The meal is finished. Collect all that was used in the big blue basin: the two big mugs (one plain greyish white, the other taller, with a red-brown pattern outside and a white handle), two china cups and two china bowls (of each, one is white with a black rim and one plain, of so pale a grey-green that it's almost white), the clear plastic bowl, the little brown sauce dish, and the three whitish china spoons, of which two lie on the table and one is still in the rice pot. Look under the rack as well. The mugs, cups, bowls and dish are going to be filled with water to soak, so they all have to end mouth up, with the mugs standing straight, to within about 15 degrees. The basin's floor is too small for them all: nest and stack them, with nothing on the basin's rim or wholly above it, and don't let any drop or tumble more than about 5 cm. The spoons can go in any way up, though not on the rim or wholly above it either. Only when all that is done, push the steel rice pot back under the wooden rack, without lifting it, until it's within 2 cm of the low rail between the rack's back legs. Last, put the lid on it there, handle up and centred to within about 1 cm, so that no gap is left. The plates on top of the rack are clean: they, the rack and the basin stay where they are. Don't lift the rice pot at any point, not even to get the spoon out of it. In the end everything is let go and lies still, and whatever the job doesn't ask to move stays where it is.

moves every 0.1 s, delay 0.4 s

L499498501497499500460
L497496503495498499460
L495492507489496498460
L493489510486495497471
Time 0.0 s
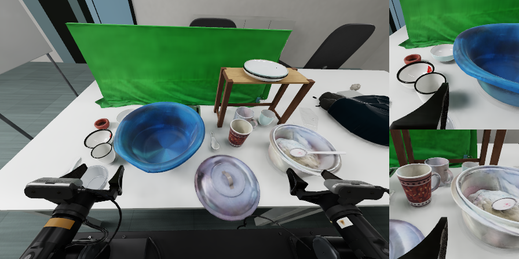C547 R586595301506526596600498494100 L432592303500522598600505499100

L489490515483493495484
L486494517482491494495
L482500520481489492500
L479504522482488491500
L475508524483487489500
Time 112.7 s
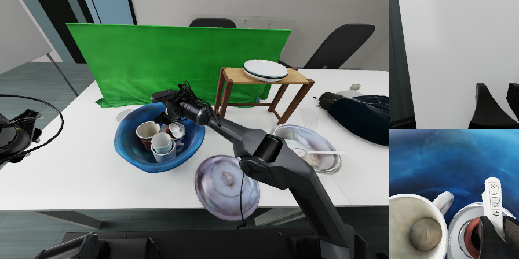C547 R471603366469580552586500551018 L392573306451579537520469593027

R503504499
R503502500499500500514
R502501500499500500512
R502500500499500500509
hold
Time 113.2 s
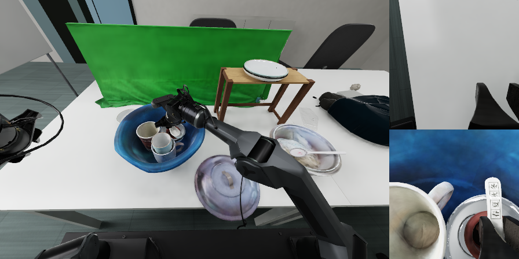C547 R471609365471582549586499552018 L392573306451579537520469593027

hold
hold
R502490497
R503481495
R513469491499500498512
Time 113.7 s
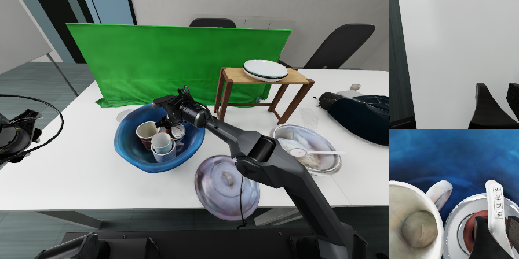C547 R472609365471583548586500552028 L392573306451579537520469593027

R523461487498498497512
R533465486497497495507
R539475487496496494500
R542484488495495493500
R529494491496496494500
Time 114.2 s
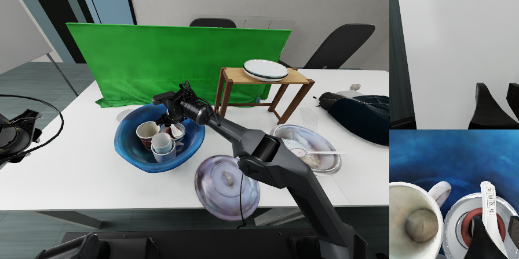C547 R473602364471583548585499552036 L392573306451579537520469593027

R530496490496496494500
R533497489496496494500
R540496487495495493500
R530497491496496495500
R531499491496496495500
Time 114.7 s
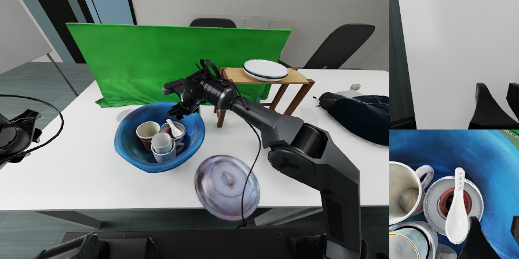C547 R487590360473586544582496557040 L392573306451579537520469593027

R535503490495496495500
R542504488495495494500
R531503492496496495500
R531504491496496495500
R533506490496496495500
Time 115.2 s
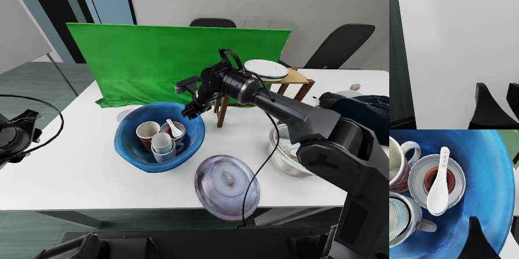C547 R502587356477590538578494562040 L392573306451579537520469593027

R541508488495495494500
R530506491496496496500
R531506491496496496500
R534507489495496495500
R541508488495495494500
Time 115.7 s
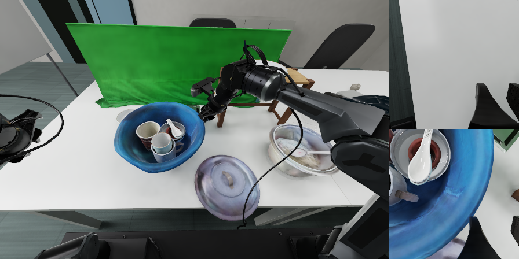C547 R515587353480592534574492566040 L392573306451579537520469593027

R531507490496496496500
R531507490496496496500
R534508489495496496500
R541509487495495495500
R530507489496496496500
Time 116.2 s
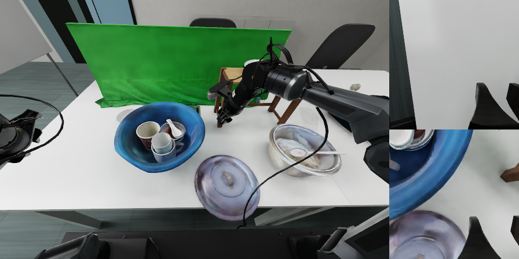C547 R530588351483594529570491571040 L392573306451579537520469593027

R530507489496496496500
R533507488496496495500
R541508487495495495500
R530507489495496496500
R530507489495496496500
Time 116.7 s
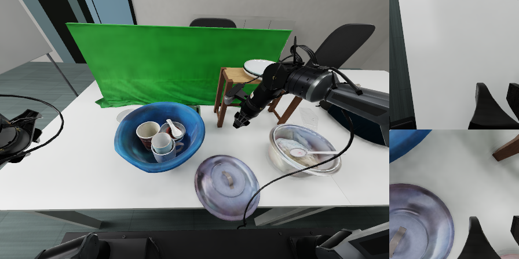C547 R543589348486596525566490575040 L392573306451579537520469593027

R533508488495496496500
R541509486495495495500
R530508488496496496500
R530508488496496496500
R533508487496495496500
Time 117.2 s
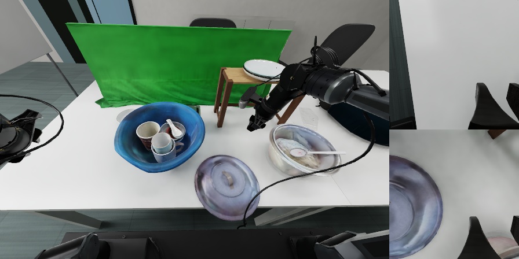C547 R557590344489597522561489578040 L392573306451579537520469593027

R541509486496495496500
R530507489496496497500
R530508489496496497500
R533509487496496496500
R540510485496495495500
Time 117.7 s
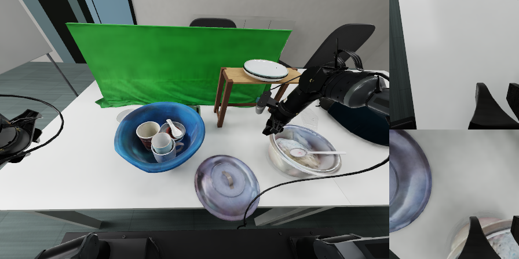C547 R571592341493598519556488582040 L392573306451579537520469593027

R530508488496496496500
R530508488497496496500
R534510487496495496500
R541511486496495495500
R531509489497496496500
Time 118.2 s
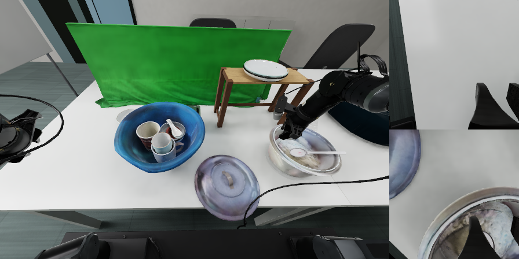C547 R585593338496598517552487585040 L392573306451579537520469593027

R531509490497496496500
R535510490498495496500
R539511489498495495500
R531510491498496496500
R526510492497496497500
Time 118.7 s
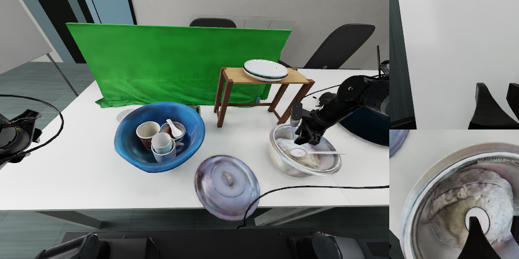C547 R599595333500599515546487588040 L392573306451579537520469593027

R522510493497497497500
R521510494497497498500
R518510495497498498500
R515510495497498498500
R512509496497498499500
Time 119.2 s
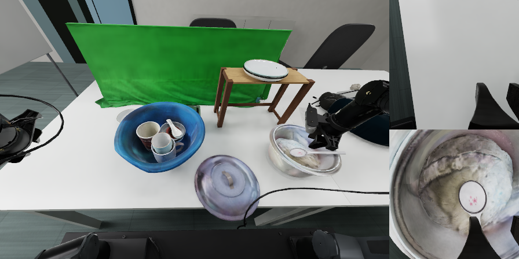C547 R612597330504599515541485590040 L392573306451579537520469593027

R511509497498498499500
R510509497497499499500
R510508497
R509508497497499499500
R507507498
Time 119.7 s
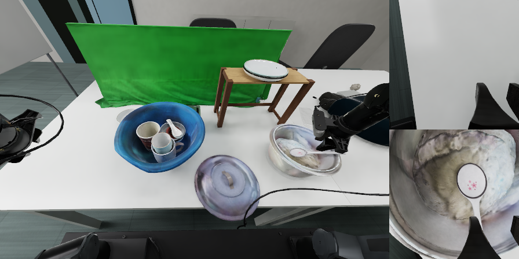C547 R618598328505599514538485591040 L392573306451579537520469593027

R504506499
R503506499
R502506499
R502506500
R502506499
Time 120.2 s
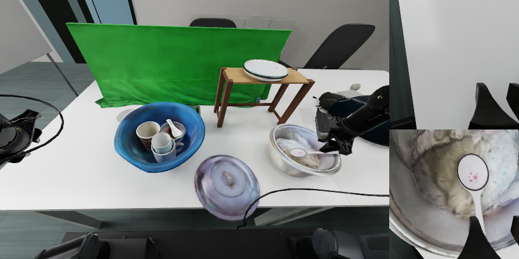C547 R620599328506599514537485592040 L392573306451579537520469593027

R501505499
R501503500
R500502500
hold
hold
hold
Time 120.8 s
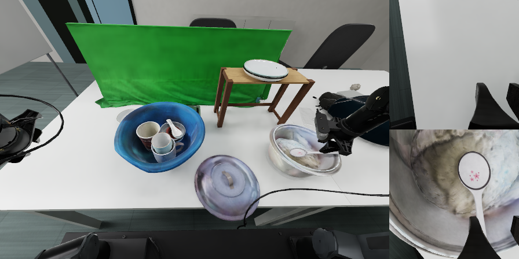C547 R621600328507599512537486592040 L392573306451579537520469593027

R499506499497500502500
R499511499494500504500
R499517498492500505500
R499518498490500506500
R499519497492500505500
R498518498494500504500
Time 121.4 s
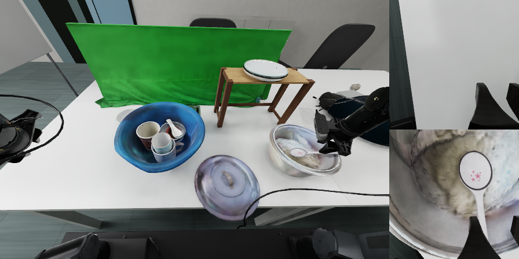C547 R621602328505599510537489592040 L392573306451579537520469593027

R499513498497500502500
R499510499
R499506499
R499504499
R499502499
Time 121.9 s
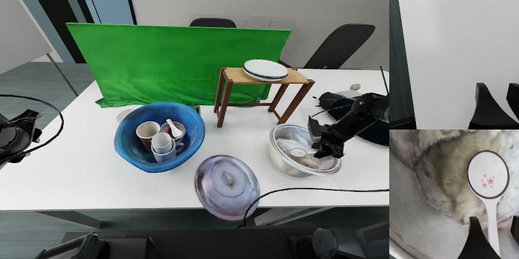C547 R621609327500600501537499593040 L392573306451579537520469593027

R498501499
R498500499500500501461
R499500499500500501461
R499500499500500500475
R499500499500500500487
